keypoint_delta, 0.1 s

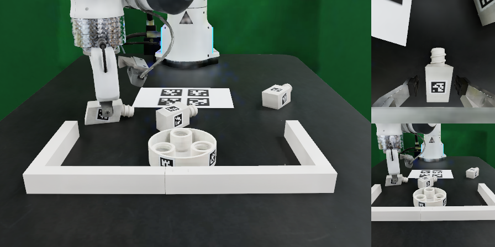R -148 229 627, 0 100 1, 25 1 -97, 58. Camera 263, 0 40 92, 100 0 0

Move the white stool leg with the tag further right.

R500507499510501459490500536
